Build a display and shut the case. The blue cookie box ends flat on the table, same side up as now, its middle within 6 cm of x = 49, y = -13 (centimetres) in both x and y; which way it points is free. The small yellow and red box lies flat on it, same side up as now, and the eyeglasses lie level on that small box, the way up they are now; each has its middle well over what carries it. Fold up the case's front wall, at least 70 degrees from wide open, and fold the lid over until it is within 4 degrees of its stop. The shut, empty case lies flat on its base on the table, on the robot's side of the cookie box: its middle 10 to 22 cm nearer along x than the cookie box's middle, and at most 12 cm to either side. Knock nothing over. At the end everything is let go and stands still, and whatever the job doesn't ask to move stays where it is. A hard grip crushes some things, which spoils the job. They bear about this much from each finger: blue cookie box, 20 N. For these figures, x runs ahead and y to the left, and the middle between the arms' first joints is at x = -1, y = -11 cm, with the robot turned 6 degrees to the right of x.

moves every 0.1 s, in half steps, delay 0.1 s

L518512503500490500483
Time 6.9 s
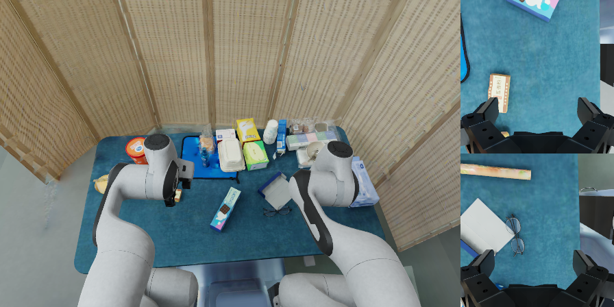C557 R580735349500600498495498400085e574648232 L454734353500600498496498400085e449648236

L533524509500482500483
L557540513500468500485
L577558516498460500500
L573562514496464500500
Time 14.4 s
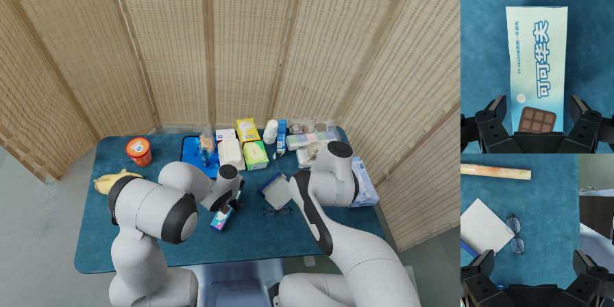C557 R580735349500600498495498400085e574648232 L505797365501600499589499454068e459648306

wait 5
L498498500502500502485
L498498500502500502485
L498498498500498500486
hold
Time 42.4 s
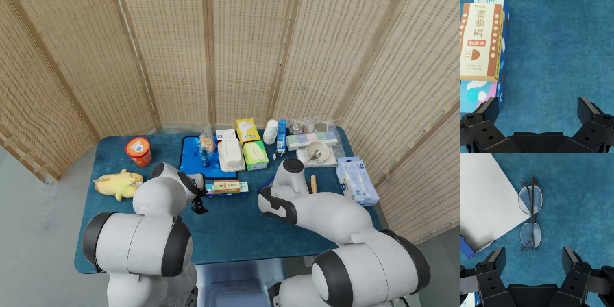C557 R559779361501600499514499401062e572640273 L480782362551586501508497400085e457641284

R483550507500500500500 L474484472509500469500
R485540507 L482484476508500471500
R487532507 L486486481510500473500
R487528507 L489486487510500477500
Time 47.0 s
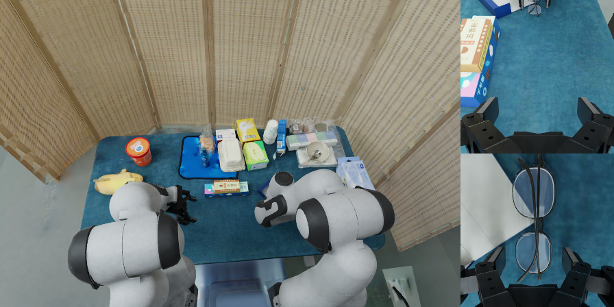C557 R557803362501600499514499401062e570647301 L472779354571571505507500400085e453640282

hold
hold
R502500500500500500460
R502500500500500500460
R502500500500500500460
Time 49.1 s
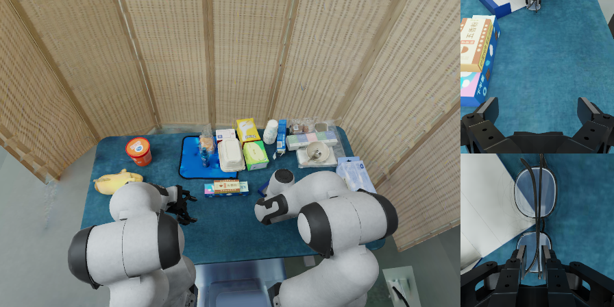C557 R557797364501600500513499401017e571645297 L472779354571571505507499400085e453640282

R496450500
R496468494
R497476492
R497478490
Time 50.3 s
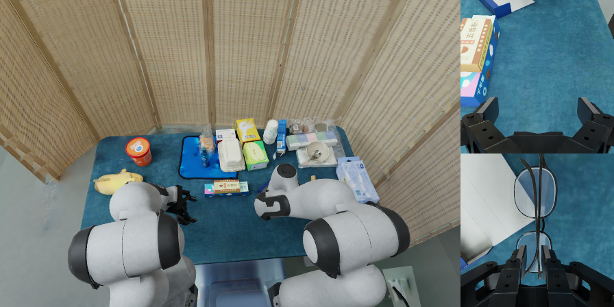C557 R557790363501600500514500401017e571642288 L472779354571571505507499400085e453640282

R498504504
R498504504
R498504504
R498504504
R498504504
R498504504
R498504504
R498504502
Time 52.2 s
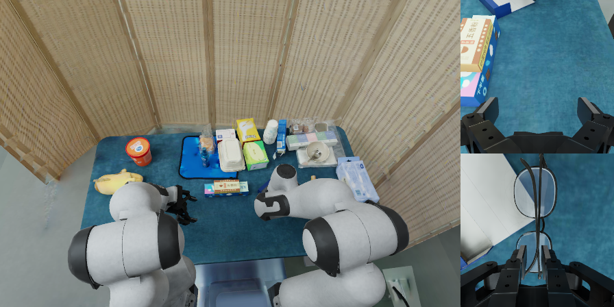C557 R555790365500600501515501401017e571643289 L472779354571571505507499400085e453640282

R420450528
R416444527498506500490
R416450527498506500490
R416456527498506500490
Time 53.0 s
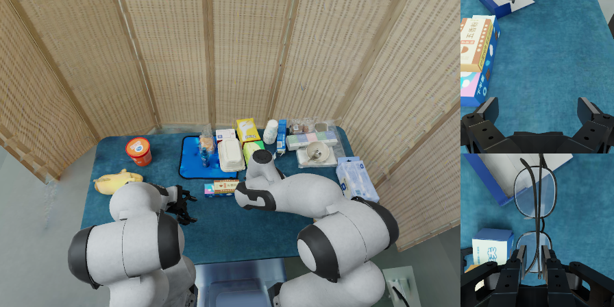C557 R531779374499600501513502401017e567643289 L472779354571571505507499400085e453640282

R423504530496506498490
R442506525496504496490
R439506529496504496490
R437506533496504494490
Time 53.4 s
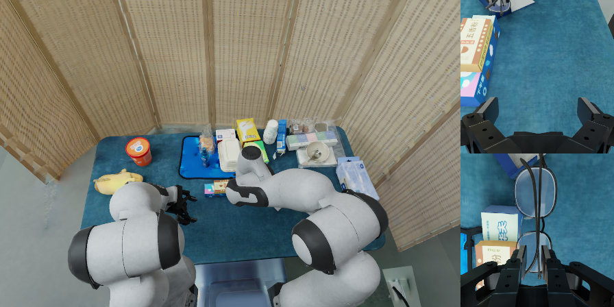C557 R520780377497600501511501401017e564645295 L472779354571571505507499400085e453640282

R427504538496504494490
R445502530498504494490
R443502530498504494490
R450504528499504492490
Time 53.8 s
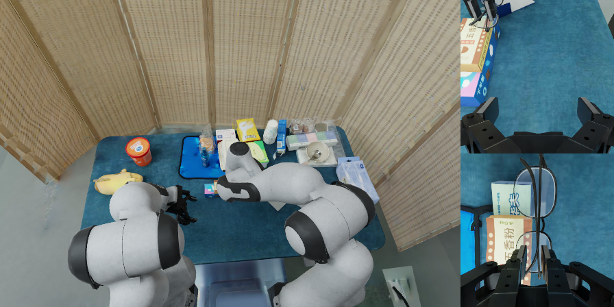C557 R509781381497600500509500400017e561648301 L472779354571571505507499400085e453640282

R454502528499504492490
R456500527499502492490
R464500523500502494490
R472498520500502494490
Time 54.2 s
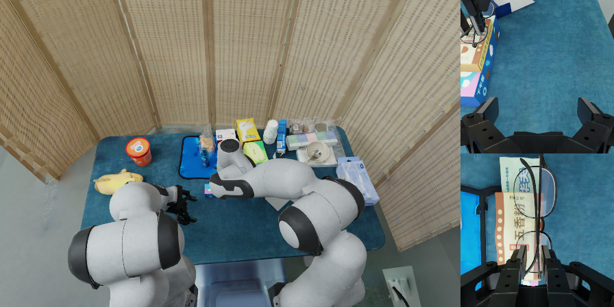C557 R501781384497600499508500400017e558651305 L472779354571571505507499400085e453640282

R480498518501502492490
R487496515501502492490
R489496513501502492490
R491496513501502492490
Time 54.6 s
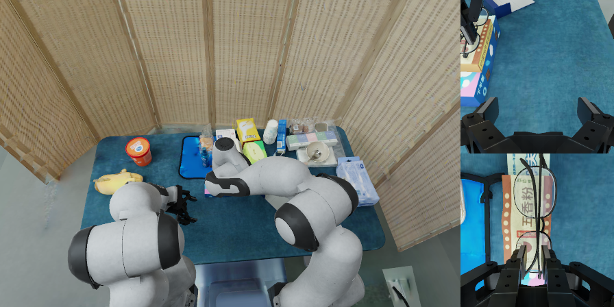C557 R497782386497600499508500400017e557653307 L472779354571571505507499400085e453640282

R491496511501502492490
R491496511501502492490
R497494510501502492490
R501494508501502492490
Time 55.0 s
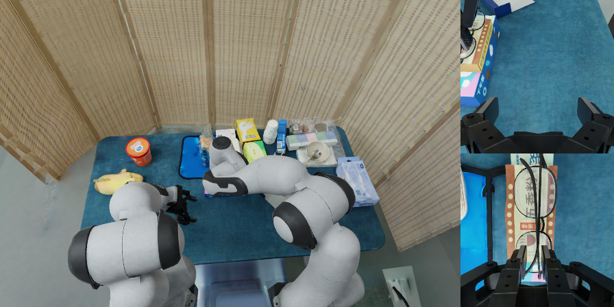C557 R495782387497600499507499400016e556653308 L472779354571571505507499400085e453640282

R507494507501502492490
R510494505501500492490
R510494505501500492490
R510494505501500492490
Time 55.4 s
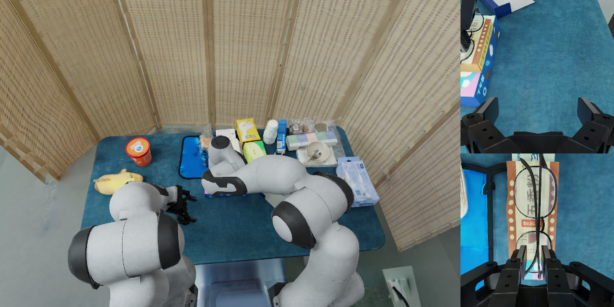C557 R495782387497600499507499400016e556654309 L472779354571571505507499400085e453640282

R508494505500502494490
R506496502
R504498502
hold
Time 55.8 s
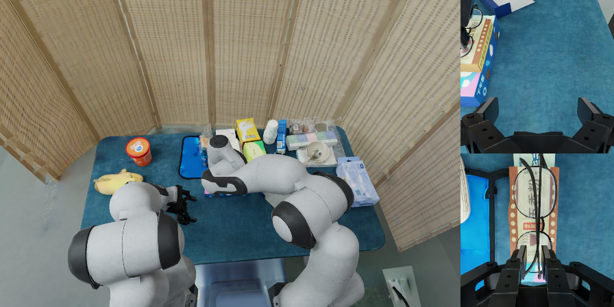C557 R495781388500600499507499400016e556654309 L472779354571571505507499400085e453640282

hold
hold
hold
hold
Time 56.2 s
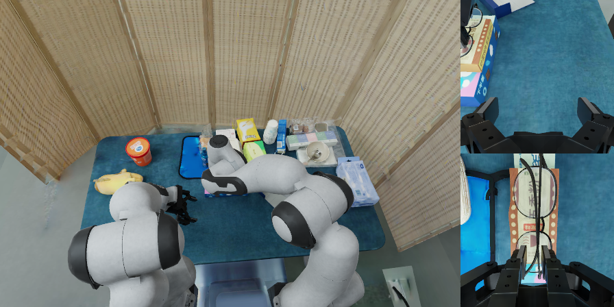C557 R496781388500600499507499400016e555654309 L472779354571571505507499400085e453640282

hold
R498508500
R498514498
R498520500
R498520500
R498522502
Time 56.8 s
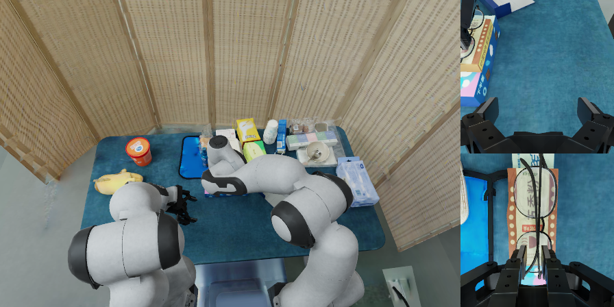C557 R496783387501600498507498400016e555654310 L472779354571571505507499400085e453640282

R496522504
R496518506
R496512506
R496506506
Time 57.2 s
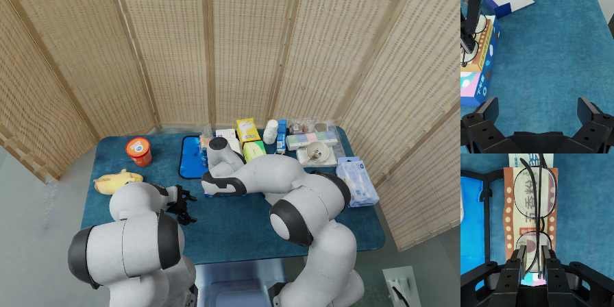C557 R496785387501600498507498400016e555655311 L472779354571571505507499400085e453640282

R496502506
R496502506
R496502504
R498502502
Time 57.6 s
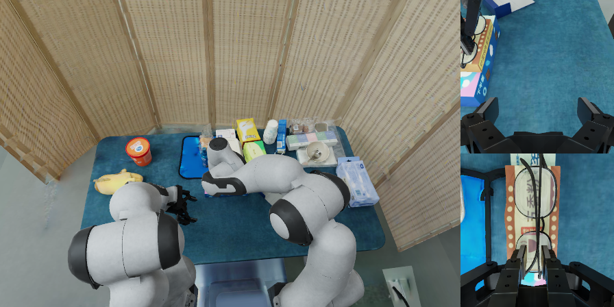C557 R496785388500600499507499400016e554655311 L472779354571571505507499400085e453640282

hold
hold
hold
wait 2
R502500498500500500524
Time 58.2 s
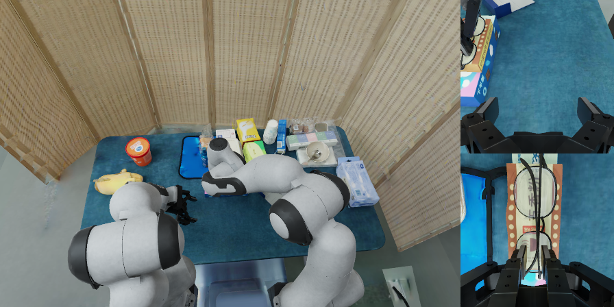C557 R495786388500600499507499400016e554656311 L472779354571571505507499400085e453640282

R502500498500500500524
R502500498500500500524
R502500498500500500515
hold
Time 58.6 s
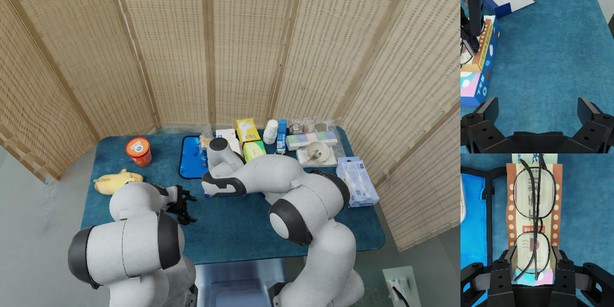C557 R495786388500600499507499400040e554655311 L472779354571571505507499400085e453640282

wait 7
R502470500
R502442500
R532438507500490500500
R561442509500482500500
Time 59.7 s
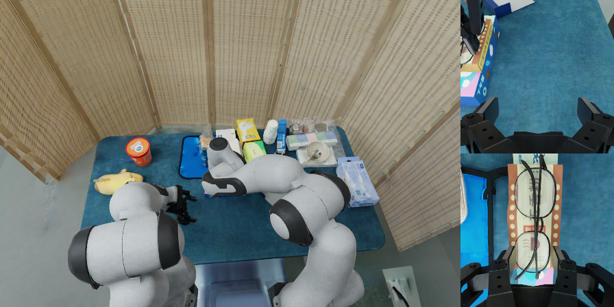C557 R496783389500600500507500400040e556654310 L472779354571571505507499400085e453640282

R590454509498474500500
R606472507496470500500
R610484503494468500500
R606490501494468502500
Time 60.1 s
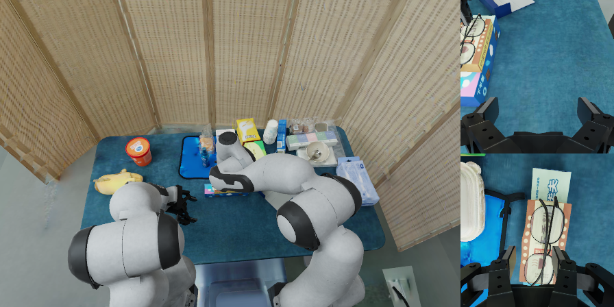C557 R509779393502600502520501402040e560652307 L472779354571571505507499400085e453640282

R577490494496476504500
R573490496496476504500
R572488498498474504500
R582488501498470504500
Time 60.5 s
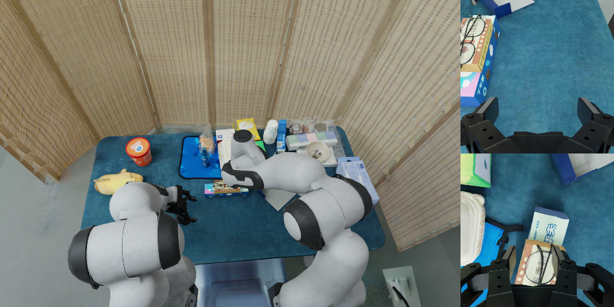C557 R522779394503600500532499405040e564650306 L472779354571571505507499400085e453640282

R568488500498476506500
R572492502498476506492
R574496502500474506492
R584500505500472506493
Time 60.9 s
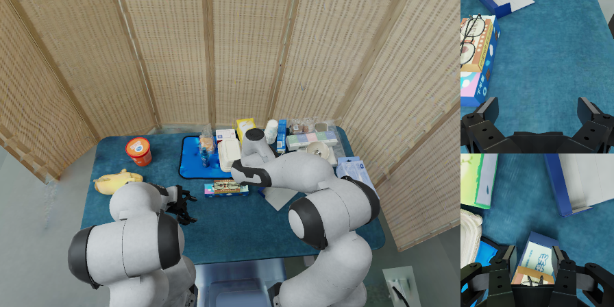C557 R533780396503600500544499410032e567650306 L472779354571571505507499400085e453640282

R566498501500478506500
R568500502498478506500
R562502503498478506500
R558502503498478506500
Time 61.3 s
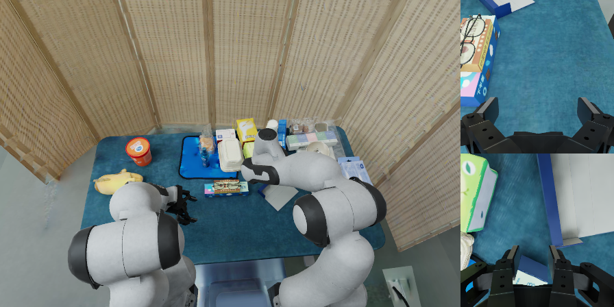C557 R545782397502600500553499416032e570650306 L472779354571571505507499400085e453640282

R554504504500480506500
R542504503500484506500
R532504503500486506500
R524504500500488506500
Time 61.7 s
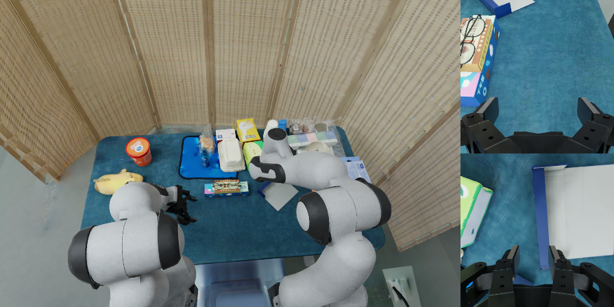C557 R553783398502600500560499420032e572650306 L472779354571571505507499400085e453640282

R518504501498490506500
R516504501498490506500
R516504503498492506500
R516504503498492506500
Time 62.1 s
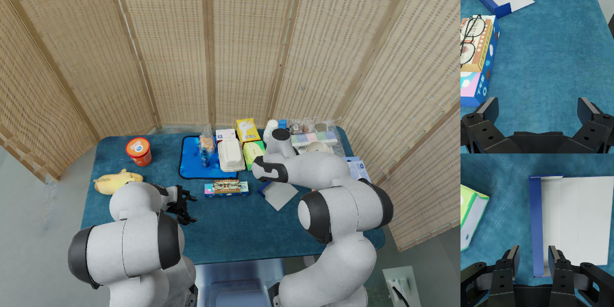C557 R557783399503600500563499423032e573650306 L472779354571571505507499400085e453640282

R516506503498492506500
R512506503498492506500
R506506502500494506500
R500504502500496506500
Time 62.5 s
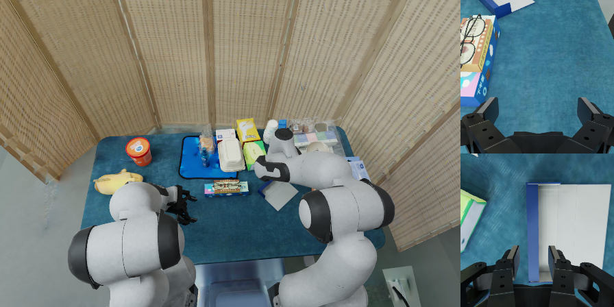C557 R559783399503600500565498424032e573650306 L472779354571571505507499400085e453640282

R498504502500496506500
R498504502498498506500
R498502502498498506500
hold
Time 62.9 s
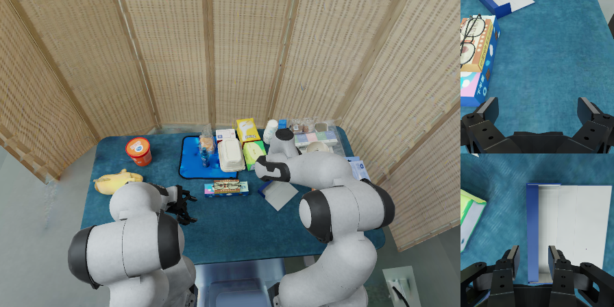C557 R559783399501600500566499425032e574650307 L472779354571571505507499400085e453640282

hold
R496500502
R494500504
R494500504
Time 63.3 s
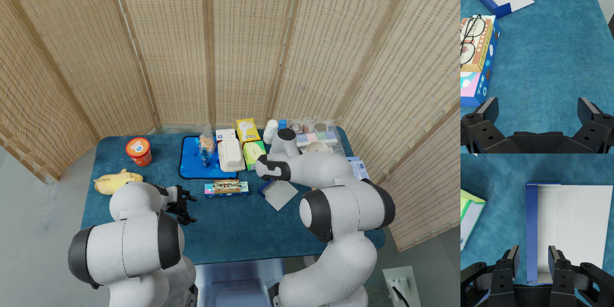C557 R559784399500600500566500425032e574650307 L472779354571571505507499400085e453640282

R496500504
R498498504
R500498504
hold
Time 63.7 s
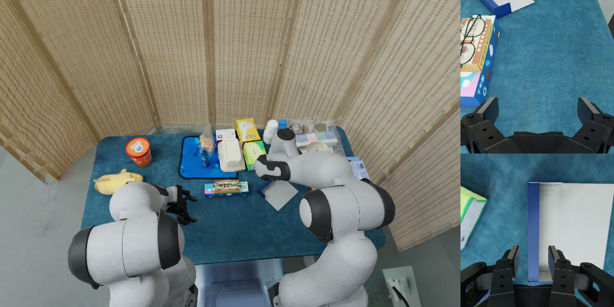C557 R559784399500600500566500425032e574650307 L472779354571571505507499400085e453640282

hold
hold
hold
hold
hold
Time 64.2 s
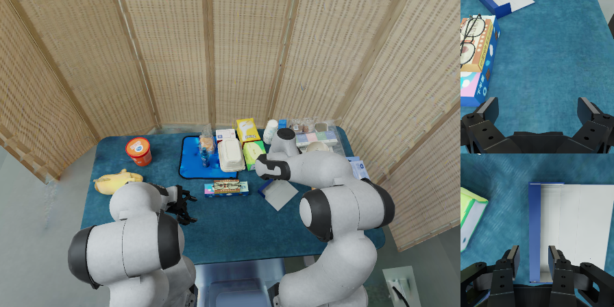C557 R559784399500600499566500425032e574650307 L472779354571571505507499400085e453640282

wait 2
R500526498
R500546498500498500500
R500552500
R502558502
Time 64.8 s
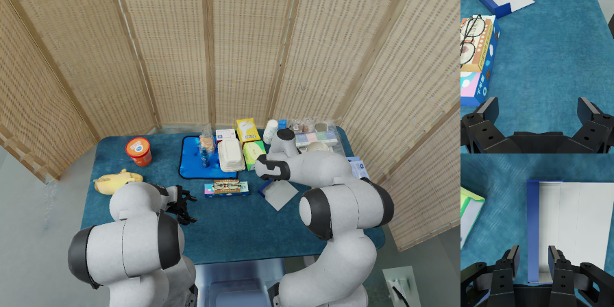C557 R558787398499600498566499425032e574651309 L472779354571571505507499400085e453640282

R504554504
R505546506
R507532509504498496500
R509526509506498495500
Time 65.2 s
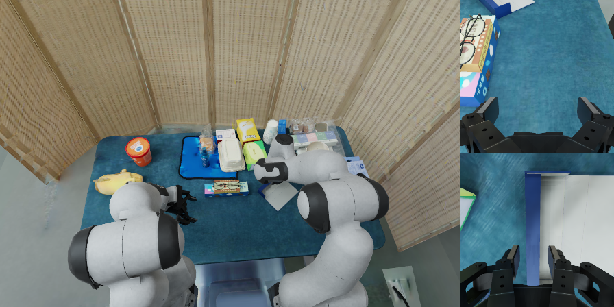C557 R557794398498600497566499425032e574654313 L472779354571571505507499400085e453640282

R509522511506498495500
R509520509506498495500
R509522509504498494500
R509522507504498494500
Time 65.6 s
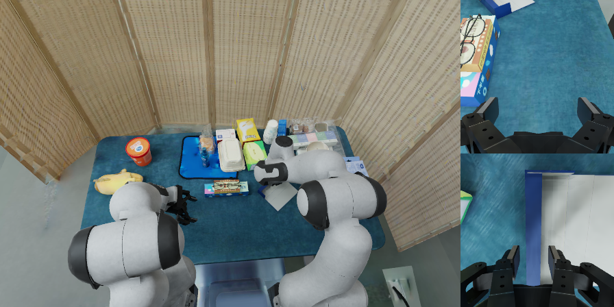C557 R558797398498600497566500425032e575655316 L472779354571571505507499400085e453640282

R507524509504500494500
R507518509504500494500
R507512509506500495500
R507506509506500495500
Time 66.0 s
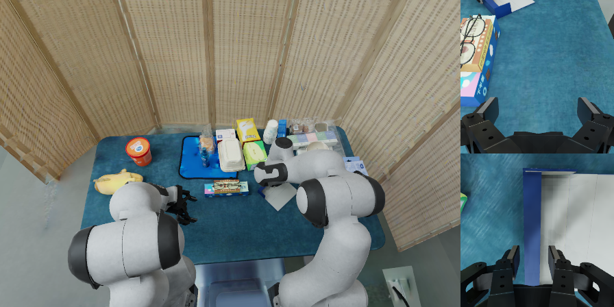C557 R558800398498600497566499425032e575656317 L472779354571571505507499400085e453640282

R507504509506500495500
R507502507504500494500
R507502507504500494500
R504502504504500496500
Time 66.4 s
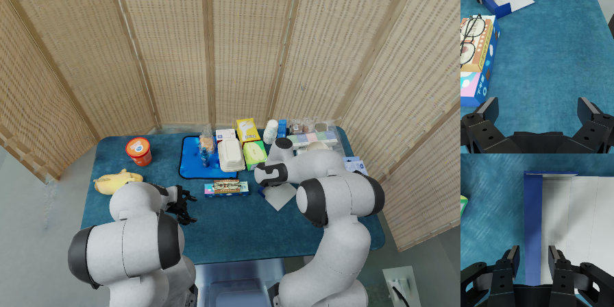C557 R559800399499600498566500425032e575657317 L472779354571571505507499400085e453640282

hold
hold
hold
hold
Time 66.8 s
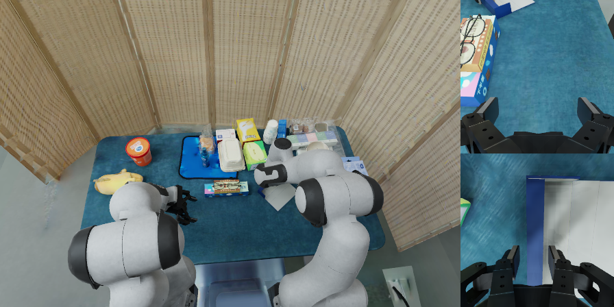C557 R558800399500600500566500425032e574657318 L472779354571571505507499400085e453640282

R502500496
R502500496
hold
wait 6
R500496500500500500467
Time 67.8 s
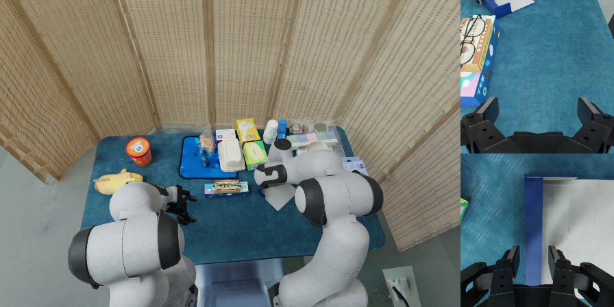C557 R559800399500600500566500425032e574657318 L472779354571571505507499400085e453640282

R500496500500500500467
R500496500500500500470
R500496500500500500484
R500498500500500500484
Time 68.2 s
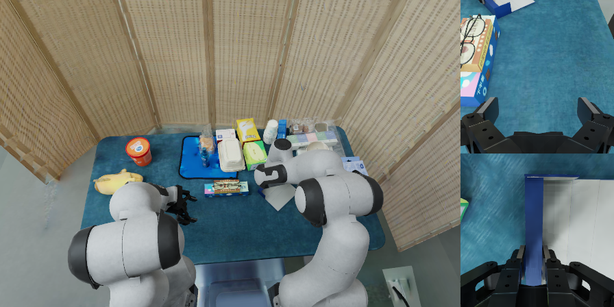C557 R559800399500600500566500425016e574656316 L472779354571571505507499400085e452641283

R500498500500500500484
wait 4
R500472500
R500446498
R496424480500506500490 L515520493501500492500
R490412455498514500490 L529540488501500484500
R480428424498524500490 L545562484502500474500
R472448401498532502490 L558578481503500468500
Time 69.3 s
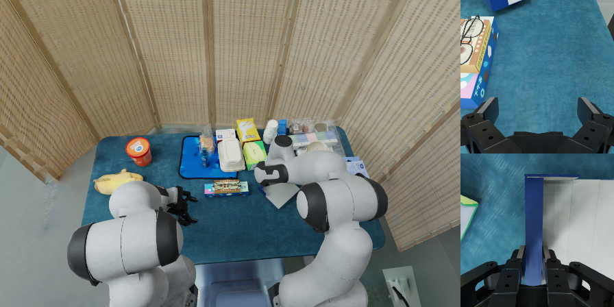C557 R558791398501600501563500422016e573652310 L475782352574567505507500400085e449642288

R469466391498534502490 L560582483503500468500
R465478389498536504490 L557572493502500474500
R463480393498538504490 L552560504502498480500
R464480401500538504490 L545546512503498486500
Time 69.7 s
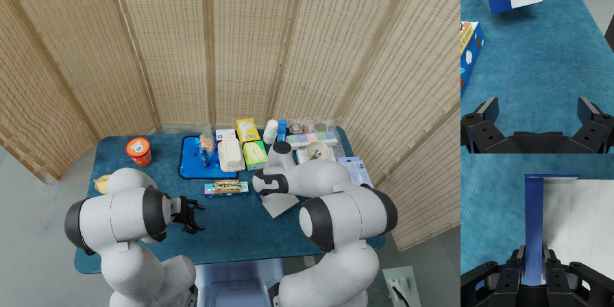C557 R555787383502600499549499413016e572646299 L483793348583556504506498400085e442646302

R455480408502538502490 L547538514505498490500
R445480411502540502490 L549532514504498496500
R446482425502536504490 L545526512
R431484438502528504490 L545520512
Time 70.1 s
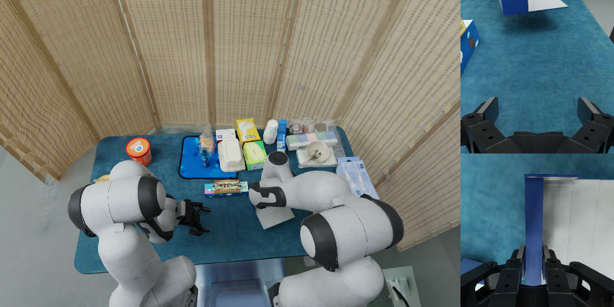C557 R548786370502600498532498405016e570643290 L489798348585553504507498400085e438651312

R422486450504524504490 L545516512
R409490455504520504490 L545516512
R401494462502518504490 L533512511
R396496470500518504490 L521508510
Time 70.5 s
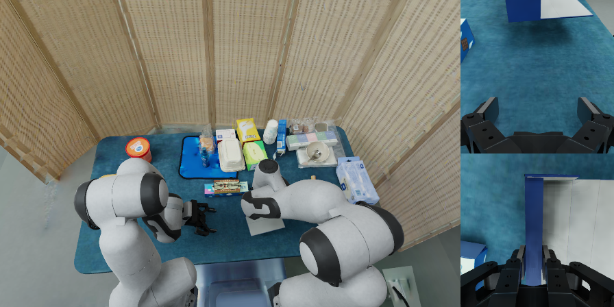C557 R537785363502600500522499402016e567642285 L495801349585553504506497400085e439653315

R393496477500518504490 L511504511
R423496488500512504490 L505500510
R422498496500512504490 L503498508
R426500502500512504490 L504498504
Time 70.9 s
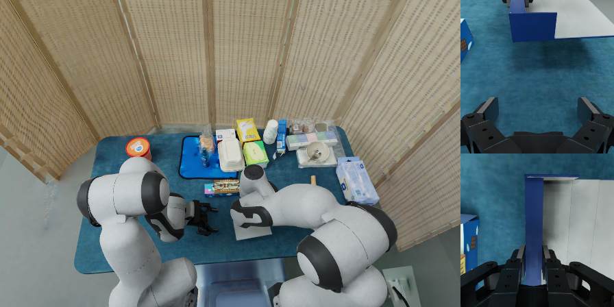C557 R525784359502600500515500401016e565642284 L496801350585553505507499400085e439654317

R423502504498512504490
R426506502498508504490
R434510503496506502490
R443512505496506502490
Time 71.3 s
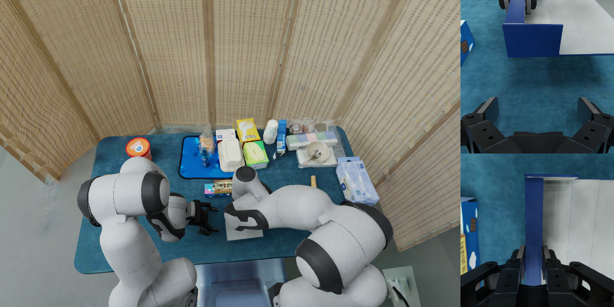C557 R518784357501600501511501401016e564642285 L496801350584553505507499400085e439654317

R451512506496504502490
R455510506
R459508507496504502490
R459508507
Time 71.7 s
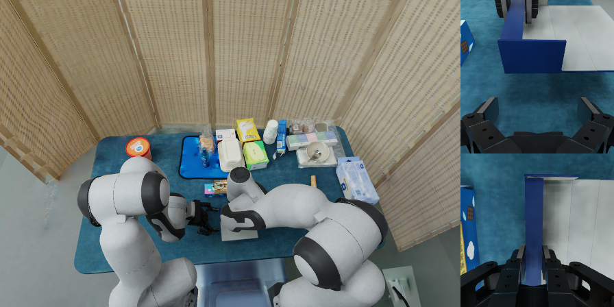C557 R514784357500600501509501400016e563643286 L496801350584553505507499400085e439654317

R459508505
R459508505
R465508505
R471508506
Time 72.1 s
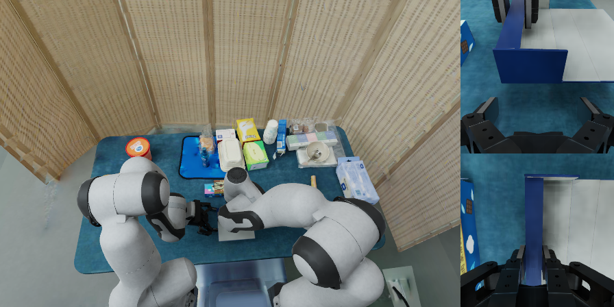C557 R511784357500600501508501400016e562643287 L496801350584553505507499400085e439654317

R477508508
R479506508
R481506507
R488506505
